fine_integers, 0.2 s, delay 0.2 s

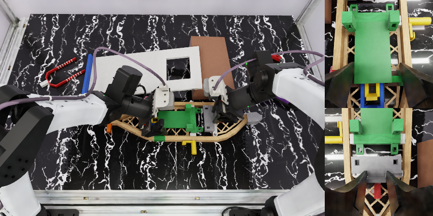R 299 -183 61, 0 70 -71, 100 0 0, 31. L 292 -30 34, -3 -86 -50, -100 3 1, 74. Camera -10 -11 724, 45 -1 -89, 0 -100 1
29855,-18339,6117,-17651,-17681,-7215,3097,29207,-3047,3383,15643,-15963,8852,7419

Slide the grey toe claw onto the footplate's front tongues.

29861,-18339,6117,-17651,-17683,-7218,1748,29798,-3467,3381,15845,-15906,9183,7436
